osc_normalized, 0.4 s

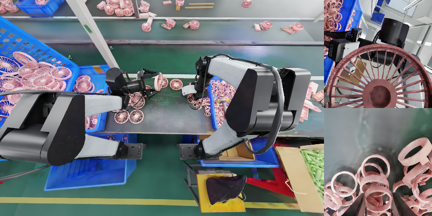R 315 -213 38, -10 -5 -99, 98 17 -11, 25. L 325 20 175, 24 -97 -3, 39 7 92, 88. Camera 50 -5 554, 35 0 -94, 1 -100 0

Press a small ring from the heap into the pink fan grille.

[-0.003, 0.016, 0.153, 0.014, 0.000, -0.001, 1.00, 0.000, 0.000, 0.000, 0.000, 0.000, 0.000, 0.02]
